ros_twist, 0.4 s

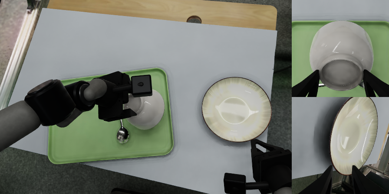R 422 -261 82, 65 30 -70, 67 22 71, 25. L 486 50 117, 8 -37 -93, -97 -23 1, 57. Camera 349 -105 717, 25 19 -95, 16 -98 -15

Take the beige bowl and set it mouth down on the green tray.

right_twist: {linear: {x: -0.008, y: -0.005, z: -0.025}, angular: {x: -0.13, y: -0.03, z: 0.02}}
right_gripper: {position: 0.026}
left_twist: {linear: {x: -0.001, y: 0.000, z: -0.002}, angular: {x: 0.00, y: 0.00, z: 0.00}}
left_gripper: {position: 0.017}
